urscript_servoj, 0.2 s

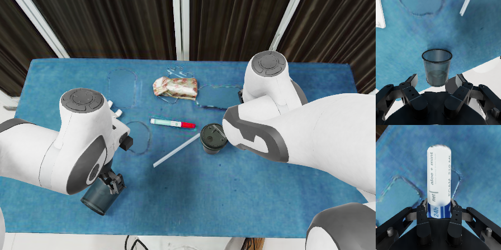R joints 8 27 1 -121 -19 152 26, 596 -171 61, 12 -13 -98, -71 -70 1, 45. L joints 7 -10 -12 -157 6 132 -26, 326 246 122, -25 14 -96, -46 -89 0, 85. Camera 210 2 845, 38 4 -92, 11 -99 0
servoj([0.1331, 0.4693, 0.0154, -2.1039, -0.3287, 2.6493, 0.4461]) # right
rq_move(120) # right
servoj([0.1301, -0.1765, -0.2135, -2.7371, 0.1039, 2.3009, -0.4565]) # left
rq_move(0) # left

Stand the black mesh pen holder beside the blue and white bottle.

servoj([0.1216, 0.4204, 0.0301, -2.1125, -0.3075, 2.6070, 0.4230]) # right
rq_move(239) # right
